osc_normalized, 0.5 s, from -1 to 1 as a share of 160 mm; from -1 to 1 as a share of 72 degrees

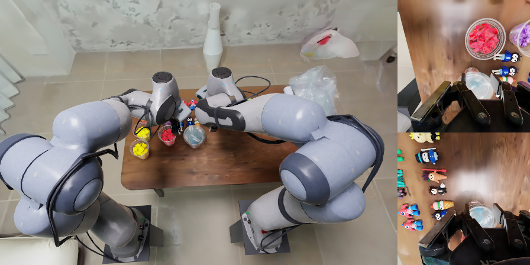R 394 -95 168, -5 5 -100, -100 2 5, 49. L 385 64 166, -5 -7 -100, 100 -1 -5, 50. Camera -117 -1 1090, 46 -3 -89, -6 -100 0

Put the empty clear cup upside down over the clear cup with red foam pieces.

[0.002, -0.010, 0.060, 0.004, 0.000, -0.001, -0.37, -0.002, 0.010, 0.058, -0.002, 0.003, 0.000, -0.37]
